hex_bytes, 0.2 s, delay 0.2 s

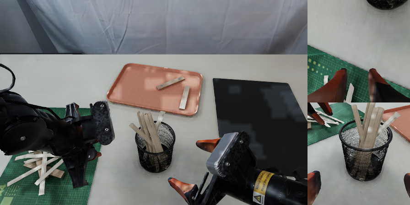R 71 390 208, -69 45 57, 64 1 77, 98. L -139 406 254, 20 90 39, 25 34 -91, 22. Camera 483, -1 72 70, 100 1 0

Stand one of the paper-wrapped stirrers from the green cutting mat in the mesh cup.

8008018078008008000107957B081268969F897C9C
